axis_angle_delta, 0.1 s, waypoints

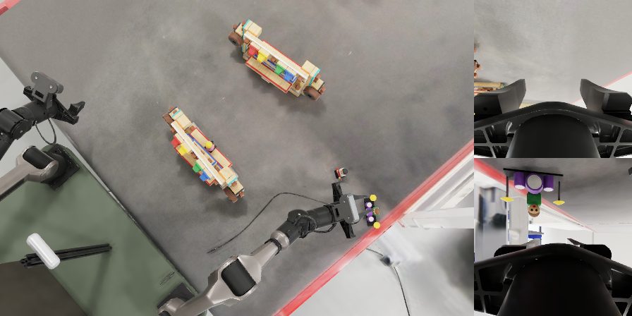R 620 -435 112, 84 -42 -36, 44 90 -1, 35. L 193 355 214, 59 17 -79, -27 96 0, 84. Camera 304 -226 1498, 10 10 -99, 74 -68 0

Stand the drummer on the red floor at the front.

right position: 0.0 -1.9 0.7; rotation: 0.10 -0.98 -0.18 2.3; gripper: 3.6
left position: 0.0 0.0 0.0; rotation: -0.40 -0.88 -0.23 0.1; gripper: 8.4
